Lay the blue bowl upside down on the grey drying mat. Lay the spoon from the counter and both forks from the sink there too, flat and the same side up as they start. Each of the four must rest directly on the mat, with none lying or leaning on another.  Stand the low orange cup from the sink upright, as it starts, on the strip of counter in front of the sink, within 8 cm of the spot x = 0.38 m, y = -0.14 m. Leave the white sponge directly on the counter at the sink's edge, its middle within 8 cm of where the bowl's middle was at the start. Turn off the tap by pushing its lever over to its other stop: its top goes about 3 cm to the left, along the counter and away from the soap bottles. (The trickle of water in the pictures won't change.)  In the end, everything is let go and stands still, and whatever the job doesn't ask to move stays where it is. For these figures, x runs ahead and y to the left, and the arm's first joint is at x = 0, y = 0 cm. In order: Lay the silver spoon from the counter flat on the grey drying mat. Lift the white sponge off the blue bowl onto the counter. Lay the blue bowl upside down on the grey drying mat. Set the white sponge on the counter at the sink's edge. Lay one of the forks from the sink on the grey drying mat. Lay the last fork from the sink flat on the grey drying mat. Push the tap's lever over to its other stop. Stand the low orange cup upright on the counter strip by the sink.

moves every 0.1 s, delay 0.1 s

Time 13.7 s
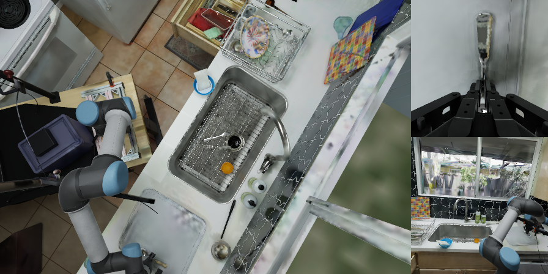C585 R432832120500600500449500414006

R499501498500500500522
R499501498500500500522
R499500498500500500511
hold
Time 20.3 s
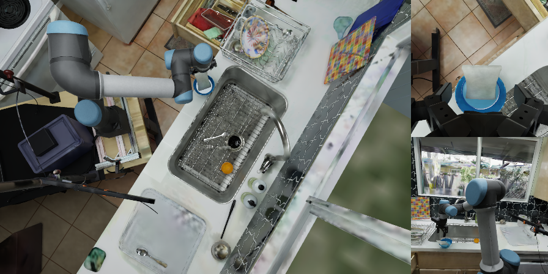C585 R495806364496599513595500532085

R497534502
R496531502
R496525502
R497521503
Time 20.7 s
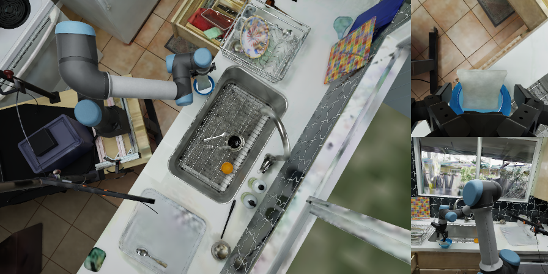C585 R495817365496599513595499532085

R497521503
R497519503
R497517502
R497511502
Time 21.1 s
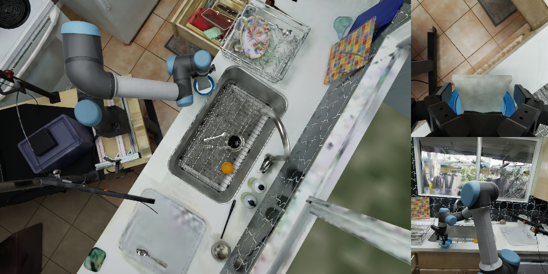C585 R494823365496599513595499532085

R498506501
R498502501
R498502501
R498501501501501501467
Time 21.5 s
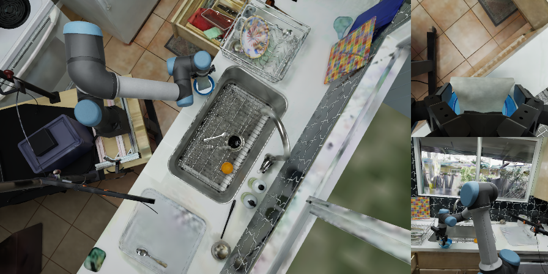C585 R494825366496599513595500532085

R498499501501501501467
R498499500500500501469
R499499500500500500484
R500499500500500500486
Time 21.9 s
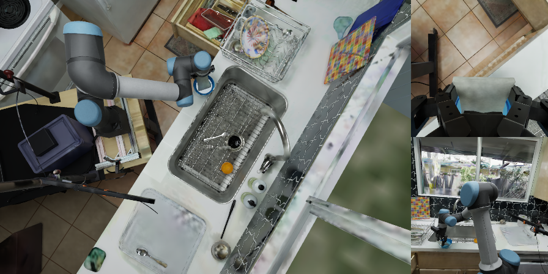C585 R494825366495599513595500532066

R500499500500500499486
R500499499500500500486
hold
R501487500
